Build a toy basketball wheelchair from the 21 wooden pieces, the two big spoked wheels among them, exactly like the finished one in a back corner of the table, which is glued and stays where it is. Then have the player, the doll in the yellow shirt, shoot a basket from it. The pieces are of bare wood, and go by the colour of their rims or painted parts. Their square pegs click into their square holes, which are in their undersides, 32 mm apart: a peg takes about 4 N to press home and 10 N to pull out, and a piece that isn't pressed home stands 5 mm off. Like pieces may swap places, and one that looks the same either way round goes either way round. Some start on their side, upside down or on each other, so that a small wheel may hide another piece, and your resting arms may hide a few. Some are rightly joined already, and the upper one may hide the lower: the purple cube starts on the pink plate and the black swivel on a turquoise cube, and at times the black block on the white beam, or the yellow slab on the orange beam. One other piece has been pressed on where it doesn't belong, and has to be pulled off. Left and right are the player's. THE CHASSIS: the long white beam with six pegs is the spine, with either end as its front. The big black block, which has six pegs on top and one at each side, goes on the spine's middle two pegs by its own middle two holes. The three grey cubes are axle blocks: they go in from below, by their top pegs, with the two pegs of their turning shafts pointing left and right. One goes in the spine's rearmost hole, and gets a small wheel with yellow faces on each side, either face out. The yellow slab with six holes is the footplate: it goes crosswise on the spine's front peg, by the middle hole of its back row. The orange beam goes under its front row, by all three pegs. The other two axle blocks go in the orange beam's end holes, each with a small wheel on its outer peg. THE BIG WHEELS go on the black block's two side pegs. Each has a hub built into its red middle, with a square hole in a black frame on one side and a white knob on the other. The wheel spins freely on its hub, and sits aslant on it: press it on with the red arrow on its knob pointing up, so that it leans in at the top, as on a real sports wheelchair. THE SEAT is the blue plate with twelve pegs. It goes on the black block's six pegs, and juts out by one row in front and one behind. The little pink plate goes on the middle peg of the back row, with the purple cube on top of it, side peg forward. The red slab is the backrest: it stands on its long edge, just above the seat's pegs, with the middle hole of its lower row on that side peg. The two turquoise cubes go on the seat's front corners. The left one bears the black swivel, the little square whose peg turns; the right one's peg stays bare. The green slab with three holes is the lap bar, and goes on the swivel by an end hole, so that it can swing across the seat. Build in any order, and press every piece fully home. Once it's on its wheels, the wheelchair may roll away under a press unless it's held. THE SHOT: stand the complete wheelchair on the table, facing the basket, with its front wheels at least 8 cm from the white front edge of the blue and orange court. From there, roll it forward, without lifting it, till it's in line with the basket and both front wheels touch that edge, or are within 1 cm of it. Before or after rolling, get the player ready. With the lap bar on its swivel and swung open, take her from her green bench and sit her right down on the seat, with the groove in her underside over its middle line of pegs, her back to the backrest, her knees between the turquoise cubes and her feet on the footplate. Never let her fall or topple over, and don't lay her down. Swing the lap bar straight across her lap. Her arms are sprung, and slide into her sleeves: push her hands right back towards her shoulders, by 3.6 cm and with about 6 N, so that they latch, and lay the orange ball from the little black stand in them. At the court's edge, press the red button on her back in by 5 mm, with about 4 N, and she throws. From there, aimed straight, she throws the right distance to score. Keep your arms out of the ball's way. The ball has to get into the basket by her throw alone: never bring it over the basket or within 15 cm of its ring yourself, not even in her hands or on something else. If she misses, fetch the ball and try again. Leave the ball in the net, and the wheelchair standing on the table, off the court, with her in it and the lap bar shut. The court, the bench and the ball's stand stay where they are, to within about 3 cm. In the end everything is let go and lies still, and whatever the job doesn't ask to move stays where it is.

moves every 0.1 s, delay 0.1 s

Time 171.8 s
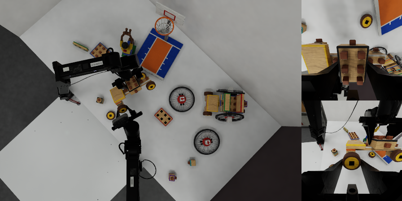C584 R464769269463552577587490548051 L478768299527590466587492548063

R499504498
R499504498
R499504498
R500503499
R500503499
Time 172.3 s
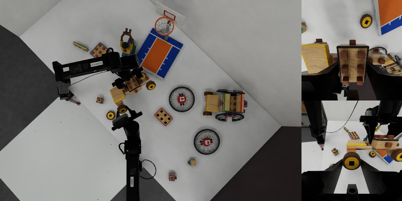C584 R463769268463553576587491549051 L478768299527590466587492548063

R500502499
hold
hold
hold
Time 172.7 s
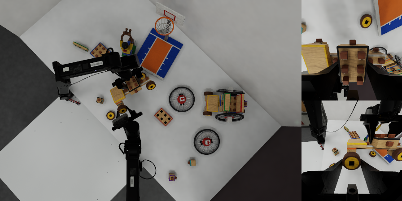C584 R463770268462553576587491549051 L478768299527590466587492548063

R500501500
R499502501502500500490
R499501502
R499499503
R499498503
R499500503
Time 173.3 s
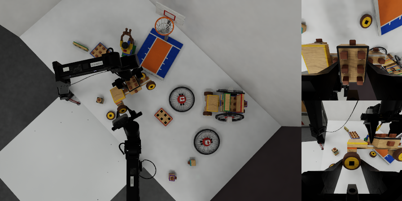C584 R463770268462552576586491549051 L478768299527590466587492548063

R500501503
R500501503
R500500503
R500500503
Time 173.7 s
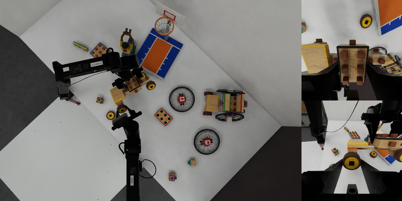C584 R463771269462552576586491550051 L478768299527590467587492548063

R500501504
R500501504
R500500503
R500499502 L501499498
